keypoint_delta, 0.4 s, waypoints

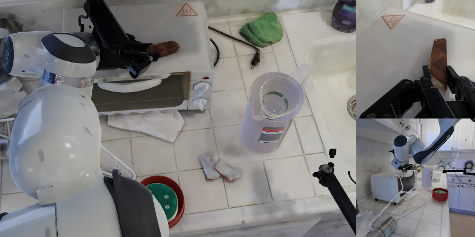R -64 859 619, 72 55 42, 51 -1 -86, 28. Camera 1076, 0 89 46, 100 0 0

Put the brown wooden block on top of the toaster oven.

R499500500492499514508499485
